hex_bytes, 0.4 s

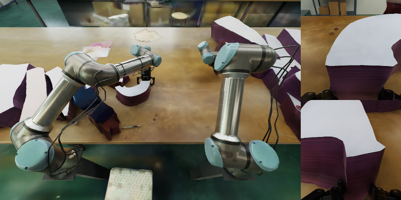R 613 737 844, 69 71 -15, -21 0 -98, 48. L -34 740 633, -2 67 -74, -100 0 3, 69. Camera 762, 0 81 58, 100 0 0

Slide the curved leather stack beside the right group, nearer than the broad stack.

85A78B8497E37FE83AE90800800800800800800AB0
